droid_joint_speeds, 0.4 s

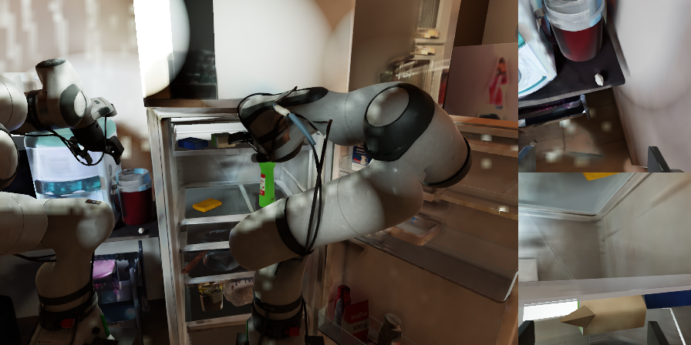R joints 54 -59 -41 -166 26 181 123, 468 -119 569, 69 64 -34, -64 76 12, 89. L joints 7 -64 4 -163 -2 128 10, 352 303 518, 50 -1 -87, 0 -100 2, 89. Camera -643 -238 812, 95 4 -30, 5 -100 0

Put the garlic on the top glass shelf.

[-0.62, -0.26, 0.06, 0.10, -0.17, -1.09, 0.05, 0.00, 0.00, 0.00, 0.00, 0.00, 0.00, 0.00, 0.00, 0.00]
